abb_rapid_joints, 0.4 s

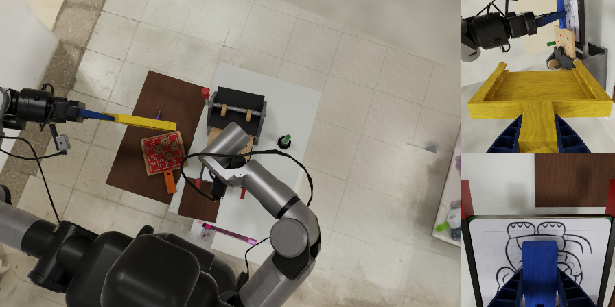R joints -116 -43 92 -90 68 -76 -34, 373 -30 96, -3 -1 -100, -21 98 0, 29. L joints 6 83 21 -86 -22 -81 93, 348 306 257, 30 -92 -25, 10 29 -95, 29. Camera 228 -119 1245, 16 8 -98, 41 -91 0
T_ROB_R: MoveAbsJ [-115.9,-43.2,92.3,-90.0,67.5,-75.6,-33.8], vmax, fine, tool0;
T_ROB_R: g_MoveTo 29.1;
T_ROB_L: MoveAbsJ [6.5,83.2,21.4,-86.3,-21.9,-80.9,93.5], vmax, fine, tool0;
T_ROB_L: g_MoveTo 28.9;

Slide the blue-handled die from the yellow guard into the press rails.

T_ROB_R: MoveAbsJ [-116.4,-41.0,93.2,-85.4,66.5,-75.6,-36.5], vmax, fine, tool0;
T_ROB_R: g_MoveTo 0.0;
T_ROB_L: g_MoveTo 0.0;
